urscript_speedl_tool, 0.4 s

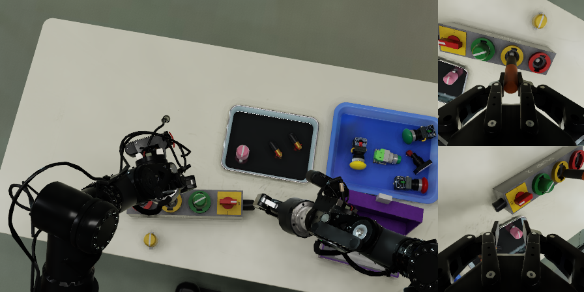R 103 1204 171, -42 87 27, -79 -49 37, 39. L -114 1196 202, -1 100 6, -98 0 -22, 23. Camera 1374, 0 97 25, 100 0 0

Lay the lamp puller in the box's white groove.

speedl(in_tool([-0.026, -0.074, -0.061, 0.06, 0.08, -1.16]), a=5) # right
rq_move(139) # right
speedl(in_tool([-0.001, -0.005, -0.027, 0.06, 0.03, -0.02]), a=5) # left
rq_move(231) # left
